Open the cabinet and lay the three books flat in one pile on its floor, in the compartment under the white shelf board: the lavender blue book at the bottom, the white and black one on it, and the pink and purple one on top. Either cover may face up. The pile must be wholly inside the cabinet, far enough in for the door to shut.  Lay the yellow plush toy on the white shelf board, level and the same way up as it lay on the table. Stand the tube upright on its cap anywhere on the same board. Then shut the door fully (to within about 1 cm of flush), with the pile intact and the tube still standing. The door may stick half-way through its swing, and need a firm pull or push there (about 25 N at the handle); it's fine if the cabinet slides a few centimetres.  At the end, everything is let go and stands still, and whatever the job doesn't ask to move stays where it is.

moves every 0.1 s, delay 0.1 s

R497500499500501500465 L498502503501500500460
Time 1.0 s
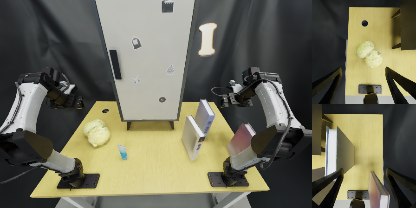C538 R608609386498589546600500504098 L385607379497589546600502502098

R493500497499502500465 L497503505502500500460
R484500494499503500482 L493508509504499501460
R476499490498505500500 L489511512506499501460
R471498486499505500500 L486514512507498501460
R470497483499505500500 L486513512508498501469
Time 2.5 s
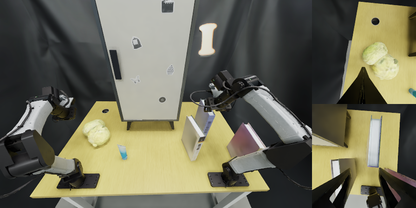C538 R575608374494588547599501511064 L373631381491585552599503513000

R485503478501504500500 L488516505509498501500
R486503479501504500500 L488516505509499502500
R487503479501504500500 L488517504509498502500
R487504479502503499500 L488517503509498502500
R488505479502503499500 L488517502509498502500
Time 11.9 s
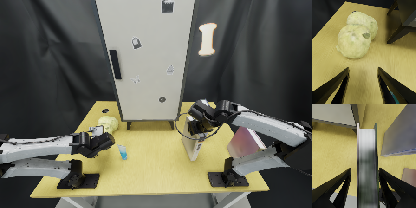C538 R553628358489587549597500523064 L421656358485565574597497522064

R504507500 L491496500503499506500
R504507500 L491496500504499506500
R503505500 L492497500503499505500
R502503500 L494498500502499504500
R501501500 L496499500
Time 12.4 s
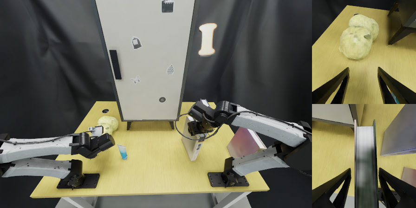C538 R554630358490587548598499522064 L420656358482563576597500523064

hold
hold
hold
hold
R500500500500500500460
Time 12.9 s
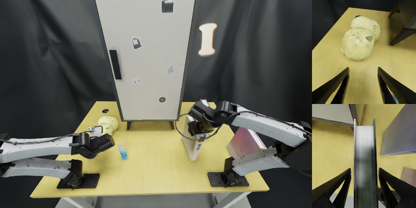C538 R554630358490587548597499522064 L419655358481562576597501523064

R500500500500500500460
R500500500500500500460
R500500500500500500469
R500500500500500500469
R500500500500500500469
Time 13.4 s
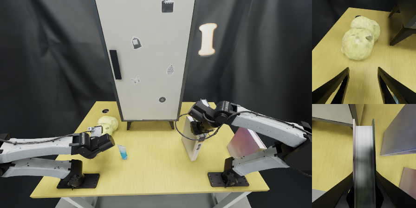C538 R554630358490587548597499522032 L419655358481562576597501523064

L503503502500501499500
L505507505501502498500
L506515510502502495500
L508521514503502493500
L507526514503502494500
L509527513502503494500
L507525513500504497500
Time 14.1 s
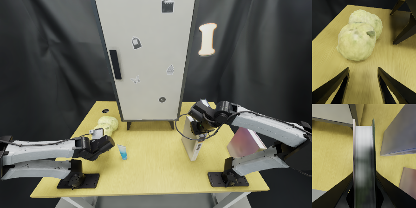C538 R554630358490587548597499522032 L418663360482561578597500523064

L505522514498505500500
L502514517498505500500
L501508519498505500500
L498503519498506499500
L497501518498507498500
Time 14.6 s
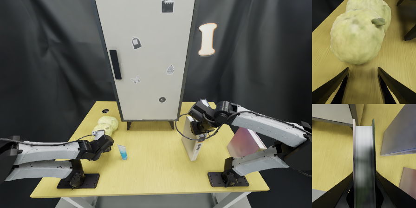C538 R554630358490587548597499522032 L415672365480563575597505522064

L495500515499509498500
L495499514500510497500
L497497513501512497500
L499496514502513496500
L501496514502514497500
